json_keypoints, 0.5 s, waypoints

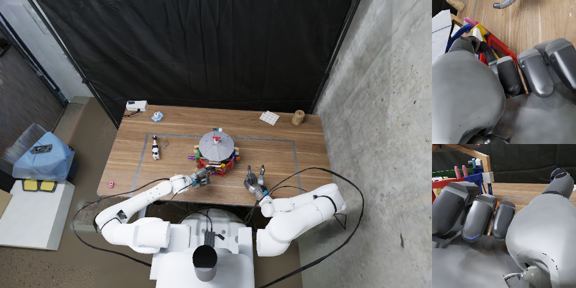R 483 -224 122, 88 12 45, -24 -72 65, 82, tips -85 -118 230, -81 -215 229, -31 -138 134, -12 -143 127, 7 -146 125. L 437 19 164, 42 -91 1, 0 -1 -100, 12, tips -48 159 217, -49 180 218, -18 147 127, 0 153 117, 17 159 112. Camera -125 -11 1378, 51 2 -86, 5 -100 1
{"right": {"points": [377.1, -238.5, 68.0, 495.2, -187.1, 88.8, 471.0, -260.7, 155.9], "thumb": [-84.6, -117.6, 229.6], "index": [-80.8, -215.2, 229.4], "middle": [-30.6, -137.6, 134.4], "ring": [-12.2, -142.6, 127.0], "little": [6.6, -146.0, 125.5]}, "left": {"points": [387.1, 127.6, 162.5, 437.2, 18.4, 148.0, 437.1, 18.8, 179.8], "thumb": [-48.1, 159.3, 216.8], "index": [-48.8, 180.2, 217.9], "middle": [-17.8, 147.0, 126.6], "ring": [-0.4, 153.0, 117.1], "little": [17.2, 158.9, 112.1]}}

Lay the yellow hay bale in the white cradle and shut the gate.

{"right": {"points": [377.0, -238.5, 68.1, 495.4, -186.1, 88.0, 470.6, -261.6, 156.7], "thumb": [-84.5, -118.0, 229.6], "index": [-80.6, -214.7, 229.6], "little": [6.6, -146.2, 125.3]}, "left": {"points": [385.4, 127.3, 160.9, 435.4, 17.9, 135.7, 435.4, 18.5, 188.7], "thumb": [-52.5, 150.9, 219.7], "index": [-51.9, 189.3, 220.4], "ring": [-0.4, 152.9, 117.3]}}
